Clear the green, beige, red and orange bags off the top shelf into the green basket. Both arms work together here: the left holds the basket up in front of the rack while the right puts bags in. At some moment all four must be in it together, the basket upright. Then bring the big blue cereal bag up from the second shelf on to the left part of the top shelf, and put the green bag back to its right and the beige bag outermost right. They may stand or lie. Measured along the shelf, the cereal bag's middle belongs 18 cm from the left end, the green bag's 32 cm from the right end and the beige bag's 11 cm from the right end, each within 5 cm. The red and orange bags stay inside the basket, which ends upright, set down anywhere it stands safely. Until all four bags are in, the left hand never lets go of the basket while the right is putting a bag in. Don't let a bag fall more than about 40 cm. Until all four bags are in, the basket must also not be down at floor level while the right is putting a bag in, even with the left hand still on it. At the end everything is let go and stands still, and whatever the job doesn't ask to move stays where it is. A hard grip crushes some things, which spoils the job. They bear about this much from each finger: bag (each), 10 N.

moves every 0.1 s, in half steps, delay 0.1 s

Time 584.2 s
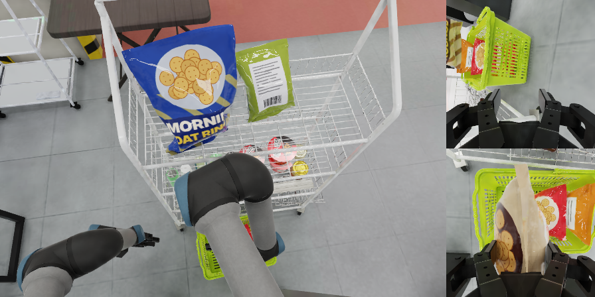C565 R501821286507600501597493521060 L418867294585553493447582477051

R495366528500532500500
R500334525500538500500
R507312514500544500500
R517304498500546500500
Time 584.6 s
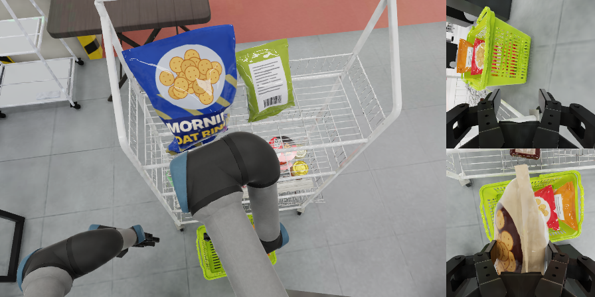C565 R501792290507600500600493498060 L418867294585553493447582477051

R523308483500546500500
R528326470502544500500
R528352462502538500500
R524388463500530500500
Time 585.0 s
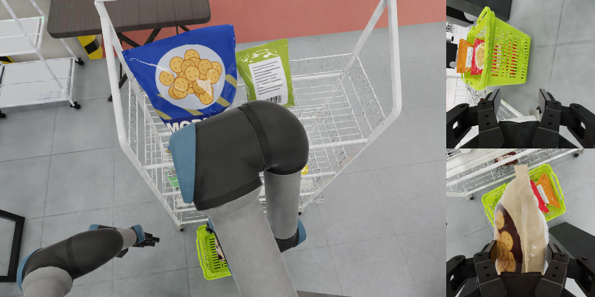C565 R504763287507600499596493474060 L418867294585553493447582477051

R517430473500520500500
R507470487500510500500
R503494497
hold
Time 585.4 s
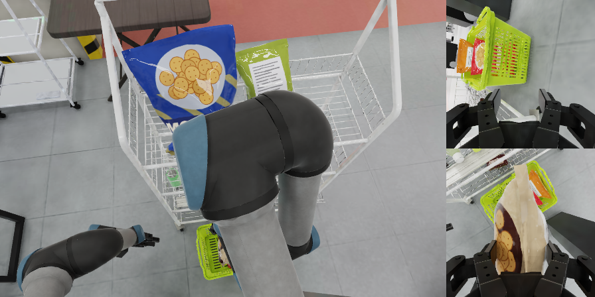C565 R507751282506600498593494463060 L418867294585553493447582477051

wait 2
R501496504
R502486515500502500500
R505468530500506502500
R509448546500508502500
R517430558500512500500
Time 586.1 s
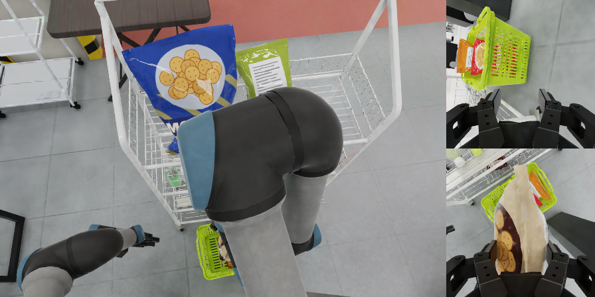C565 R508747286506600498592494461060 L418867294585553493447582477051

R523412563500514500500
R531398567500516500500
R539384565500516500500
R547374559500518500500
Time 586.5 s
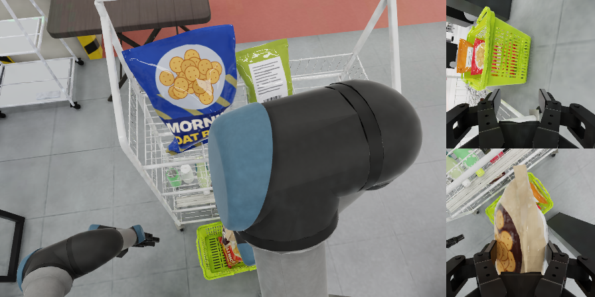C565 R512731297506600497588494453060 L418867294585553493447582477051

R556364549502520500500
R561360538502522500500
R565360520502520500500
R567362504500520500500
